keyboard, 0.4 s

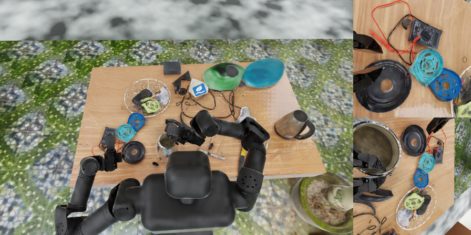R -30 1039 456, -52 75 40, 36 -23 90, 9. L -340 1177 375, -5 90 42, 99 0 12, 31. Camera 1253, 1 88 48, 100 -1 0

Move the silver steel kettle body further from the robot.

R> a46 w70 q3 x9 L> x1
